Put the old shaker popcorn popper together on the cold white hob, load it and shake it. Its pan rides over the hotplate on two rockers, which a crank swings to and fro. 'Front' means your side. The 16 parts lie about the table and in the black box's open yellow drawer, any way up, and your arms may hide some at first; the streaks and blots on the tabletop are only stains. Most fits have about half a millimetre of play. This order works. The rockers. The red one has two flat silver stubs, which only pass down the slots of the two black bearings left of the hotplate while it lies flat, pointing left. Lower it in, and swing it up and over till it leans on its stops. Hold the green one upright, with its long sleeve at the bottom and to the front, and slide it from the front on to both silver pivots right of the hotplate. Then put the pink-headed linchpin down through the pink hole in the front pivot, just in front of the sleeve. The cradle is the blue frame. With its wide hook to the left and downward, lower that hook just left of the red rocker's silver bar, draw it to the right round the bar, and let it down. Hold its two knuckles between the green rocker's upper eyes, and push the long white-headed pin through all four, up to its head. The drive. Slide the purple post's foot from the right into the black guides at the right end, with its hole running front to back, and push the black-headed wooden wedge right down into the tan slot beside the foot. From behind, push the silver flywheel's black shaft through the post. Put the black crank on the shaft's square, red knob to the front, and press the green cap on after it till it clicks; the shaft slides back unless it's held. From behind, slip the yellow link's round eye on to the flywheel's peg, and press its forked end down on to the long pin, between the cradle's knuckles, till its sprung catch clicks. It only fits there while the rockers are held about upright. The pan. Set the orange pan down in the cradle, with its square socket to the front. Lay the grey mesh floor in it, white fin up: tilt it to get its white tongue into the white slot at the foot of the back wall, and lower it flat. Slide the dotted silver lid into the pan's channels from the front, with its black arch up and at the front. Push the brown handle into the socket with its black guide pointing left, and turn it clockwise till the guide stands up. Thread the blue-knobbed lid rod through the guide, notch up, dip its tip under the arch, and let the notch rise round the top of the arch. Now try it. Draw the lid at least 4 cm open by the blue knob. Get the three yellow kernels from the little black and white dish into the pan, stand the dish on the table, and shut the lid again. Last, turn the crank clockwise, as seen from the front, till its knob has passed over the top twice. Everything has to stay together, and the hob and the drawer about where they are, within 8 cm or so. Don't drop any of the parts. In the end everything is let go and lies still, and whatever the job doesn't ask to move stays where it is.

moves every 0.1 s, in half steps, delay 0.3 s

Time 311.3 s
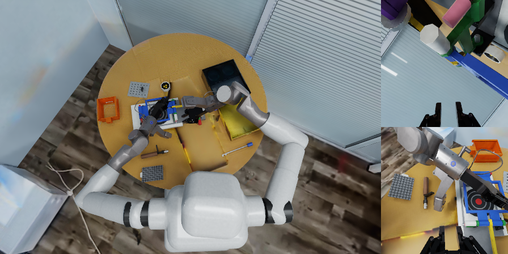C573 R493749334430571487481500598019e605720300 L470768372539523589424563517023e398746245

L426508503492498522500
L424508503492498522500
L424510501491498519500
L424510501491498519500
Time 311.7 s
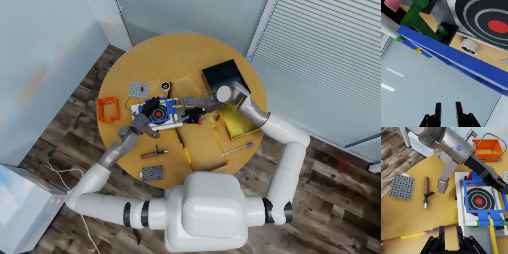C573 R493750334431571486481500598019e606718300 L456770372535535587415550514023e393737244

L424508499491496519500
L424508499493494520505
L424510497493494518505
Re502488502 L424512495491494515500
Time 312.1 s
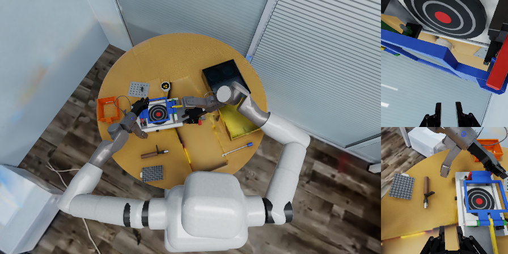C573 R493750334431571486481500598019e606718300 L443772372530544585409541511023e390731242

Re502486502 L422510495491494515500
L422508495491494515500
L424510493491494515500
L424510491491492513500
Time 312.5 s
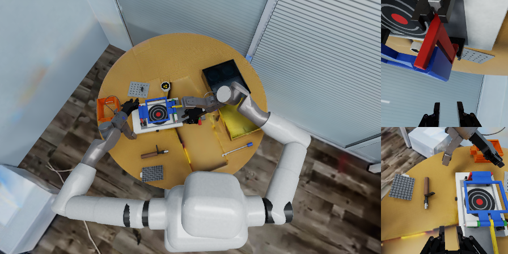C573 R493750334430570486481501598019e606718300 L429774372521552583405530506027e388726241

L425512489491492513500
L425512489491492513500
L425512487491492511500
L425514485491492511500
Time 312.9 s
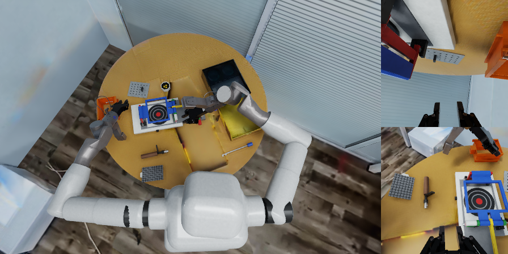C573 R493750334431571486481500598019e606717300 L412776370511559580402519499027e387721239

L425518485491490511500
L427520483491490509500
L427522483491490509500
L427522481491492509500
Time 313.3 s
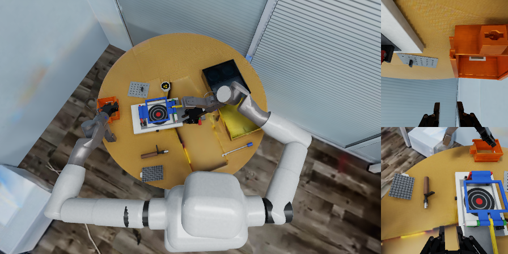C573 R493750334431571486481500598019e606717300 L399778368503564577401512494027e386719238

L439526484491492507500
L449526486494492506500
Re502488502 L463526489494496504500
Re502488502 L471522490496496504500
